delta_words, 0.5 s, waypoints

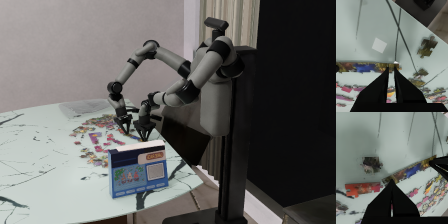R -215 801 1885, 25 94 -22, 49 -32 -81, 0. L -116 801 1795, -1 100 0, 76 1 -65, 13. Camera 814, 0 34 94, 100 0 0

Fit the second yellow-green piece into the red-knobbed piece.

L right 1 down 1 away 2 tipaway 0 open 1
